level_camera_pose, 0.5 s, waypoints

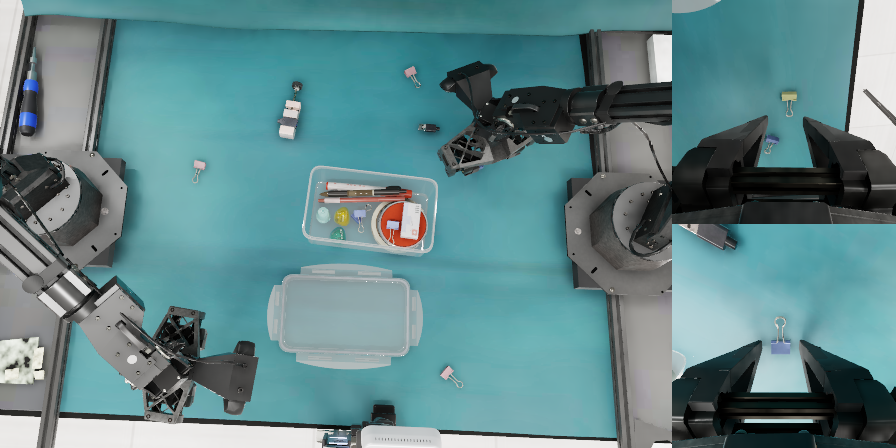R 239 955 345, 0 100 0, 93 0 37, 36. L -224 897 7, 0 100 1, -16 1 -99, 35. Camera 969, 0 97 24, 100 0 0
R560739336500600500593500537036 L444724252500600501484501401035

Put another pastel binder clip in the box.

R560739336500600498592500539031 L444724252500600501484501401036
